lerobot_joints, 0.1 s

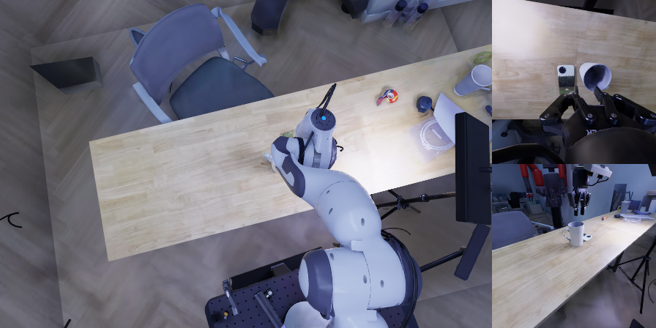R joints -20 32 3 -113 5 145 -22, 589 -168 172, 2 8 -100, -1 100 8, 44. Camera 380 95 1331, 18 -6 -98, -31 -95 0
{"j1.pos": -19.9, "j2.pos": 32.0, "j3.pos": 2.8, "j4.pos": -113.1, "j5.pos": 5.1, "j6.pos": 145.2, "j7.pos": -22.1, "grip.pos": 50}

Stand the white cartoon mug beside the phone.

{"j1.pos": -19.8, "j2.pos": 26.8, "j3.pos": 2.6, "j4.pos": -115.6, "j5.pos": 5.1, "j6.pos": 141.0, "j7.pos": -21.6, "grip.pos": 50}
